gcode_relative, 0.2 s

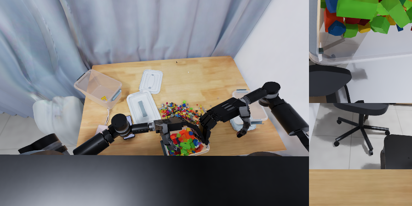R 320 -385 226, -97 25 4, 9 49 -86, 114, tips -36 85 168, 49 205 223, 45 231 198, 43 247 163. L 264 -134 204, -69 -62 38, -24 69 69, 113, tips -31 -93 164, 38 -211 208, 30 -235 182, 27 -252 149. Base. Camera 114 1 904, 50 1 -86, 1 -100 0

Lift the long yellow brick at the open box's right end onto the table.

T1 G91 G1 X0.3 Y0.6 Z12.6 A-0.1 B0.1 C0.0 S115.0
T2 G91 G1 X0.2 Y0.3 Z12.1 A0.1 B0.1 C0.0 S114.2
